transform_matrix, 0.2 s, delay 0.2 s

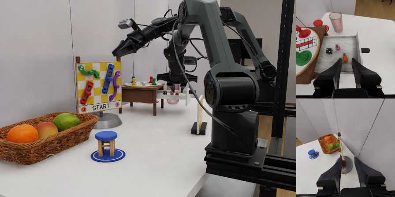R 507 -5 267, 44 76 -48, 87 -50 1, 35. L 328 -189 114, 21 -66 -72, -96 -28 -2, 28. Camera -123 877 282, 48 -86 -18, -87 -49 0
right matrix: 0.231 0.868 0.440 0.507 0.420 -0.496 0.760 -0.005 0.878 0.009 -0.479 0.267; gripper: 0.035
left matrix: 0.189 -0.959 0.209 0.328 -0.699 -0.281 -0.658 -0.189 0.690 -0.022 -0.724 0.114; gripper: 0.028

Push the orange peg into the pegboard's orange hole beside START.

right matrix: 0.231 0.868 0.439 0.507 0.419 -0.496 0.760 -0.004 0.878 0.009 -0.478 0.267; gripper: 0.036
left matrix: 0.201 -0.954 0.224 0.331 -0.696 -0.299 -0.652 -0.186 0.689 -0.025 -0.724 0.112; gripper: 0.029
